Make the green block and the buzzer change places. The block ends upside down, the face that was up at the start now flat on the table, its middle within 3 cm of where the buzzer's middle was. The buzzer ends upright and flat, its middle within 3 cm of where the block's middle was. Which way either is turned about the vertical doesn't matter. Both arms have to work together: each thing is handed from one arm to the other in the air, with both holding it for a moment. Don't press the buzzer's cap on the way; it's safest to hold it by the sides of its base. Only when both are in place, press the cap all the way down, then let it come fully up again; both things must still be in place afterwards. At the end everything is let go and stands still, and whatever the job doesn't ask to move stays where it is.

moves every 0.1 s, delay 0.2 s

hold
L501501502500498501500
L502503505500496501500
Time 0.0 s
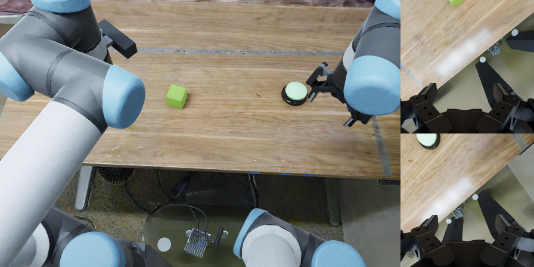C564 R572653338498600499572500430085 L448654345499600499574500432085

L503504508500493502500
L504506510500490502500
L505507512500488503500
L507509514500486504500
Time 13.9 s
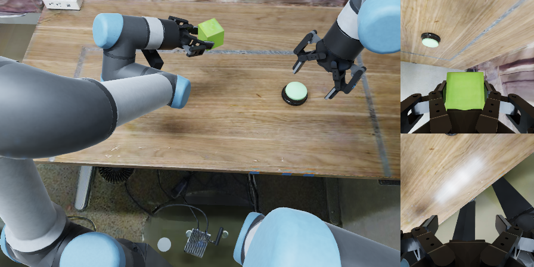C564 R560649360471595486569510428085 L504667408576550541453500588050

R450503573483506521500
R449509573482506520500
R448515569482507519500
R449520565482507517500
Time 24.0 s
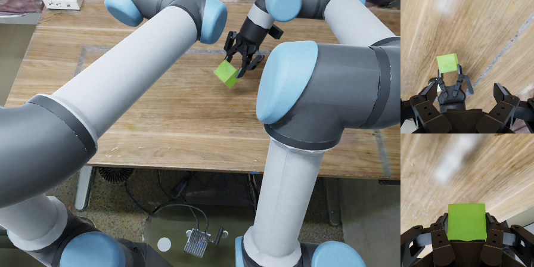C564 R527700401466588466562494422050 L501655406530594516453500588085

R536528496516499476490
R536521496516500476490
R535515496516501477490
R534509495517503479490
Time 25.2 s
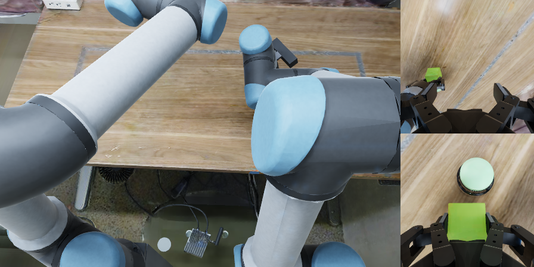C564 R560711394537591517550496413050 L501655406530594516453500588085

R507495495504502496490
R503498498
hold
hold
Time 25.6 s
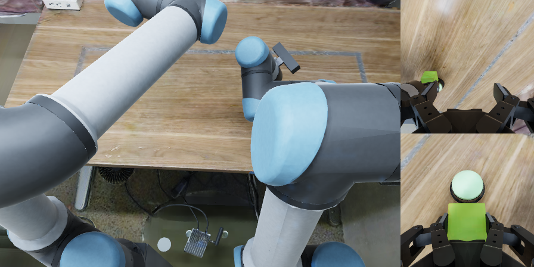C564 R563708392544587523547500412050 L501655406530594516453500588085

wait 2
R500505499
R499509499
R498511498
R498510498
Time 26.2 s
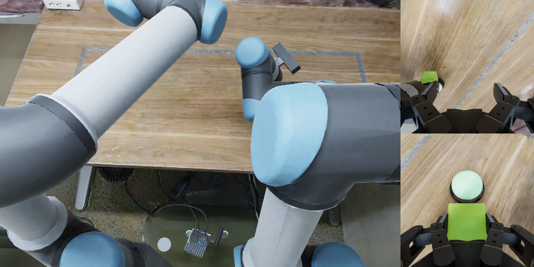C564 R563709391544586523547500412050 L501655406530594516453500588085

R498510498
R498510498
R498509498
R499508498
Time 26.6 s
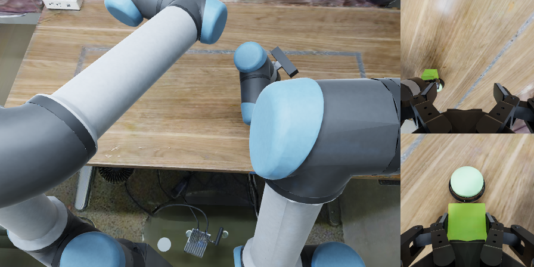C564 R562712391544586524547500412050 L501655406530594516453500588085

R500508499
R500508499
R500508499
R500507499
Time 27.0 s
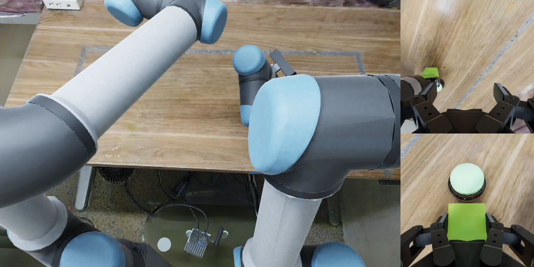C564 R562714391544586524547500412050 L501655406530594516453500588085

R500506499
R500505499
R500505499
R500506499
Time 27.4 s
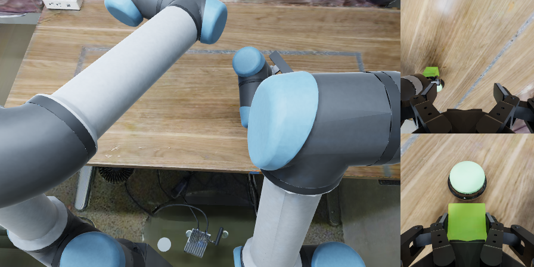C564 R562716391544586524547500412050 L501655406530594516453500588085

R500506499
R500506499
R500505499
R500505499
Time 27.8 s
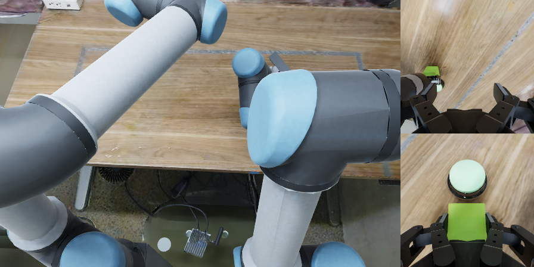C564 R562717391544586524547500412050 L501655406530594516453500588085

R500505499
R500505498
R500505498
R500505499
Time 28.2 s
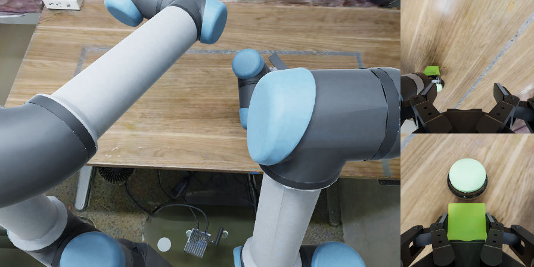C564 R562718391544586524547500412050 L501655406530594516453500588085

R500505499
R500504499
R500503499
R500503499
